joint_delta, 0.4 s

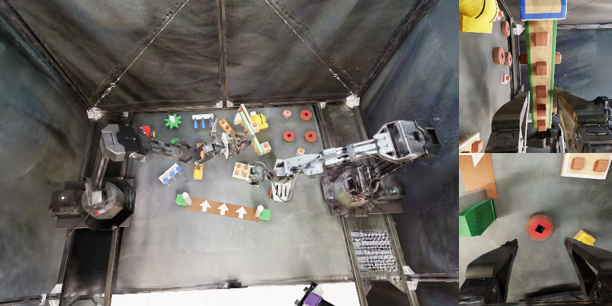R joints -1 -4 38 0 55 12, 10 -181 68, 0 1 -100, 98 -21 0, 64. L joints 21 32 25 1 -58 -90, 195 -93 124, 33 -94 0, 1 1 100, 31. Camera -276 10 1033, 42 -2 -91, -5 -100 0

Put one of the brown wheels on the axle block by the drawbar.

R501545527501431617501 L500500500500501500469
